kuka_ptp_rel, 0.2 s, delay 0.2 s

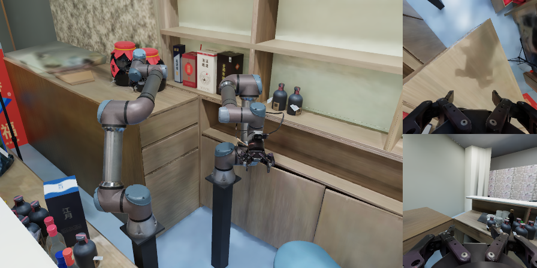R joints 224 -110 113 8 94 1, -422 -34 385, -63 75 -21, 77 64 1, 86. L joints 40 -63 48 -103 -80 -15, 640 -179 453, 43 -24 -87, 53 85 2, 88. Camera -1034 904 1119, 63 -62 -46, -70 -71 0

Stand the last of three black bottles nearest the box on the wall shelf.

R: PTP_REL {A1 -3.31, A2 4.42, A3 -0.92, A4 -3.26, A5 4.07, A6 0.95}
R: GRIP(84.9)
